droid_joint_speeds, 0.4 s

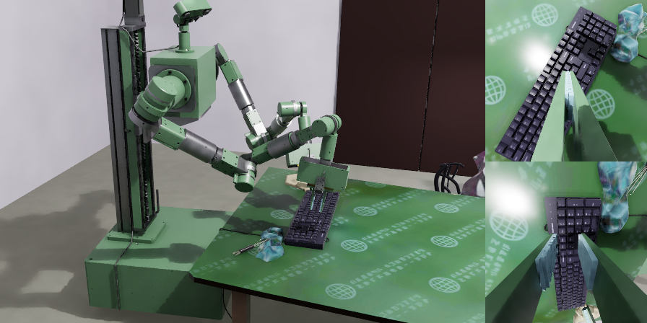R joints 144 -113 -64 -81 -44 128 71, 573 -259 121, -12 1 -99, -99 10 12, 25. L joints -121 -107 146 -93 -20 92 1, 548 -95 119, 18 -47 -87, -93 -37 0, 0. Torso joints 369. Base. Head -25 50. Camera 629 -1947 884, -16 93 -34, 98 17 0

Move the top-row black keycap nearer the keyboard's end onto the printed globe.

[0.00, 0.00, 0.00, 0.00, 0.00, 0.00, 0.00, 0.72, 0.00, 0.00, 0.00, 0.00, 0.00, 0.00, 0.00, 1.00, 0.000, 0.019, 0.003, 0.007, 0.00, 0.00]
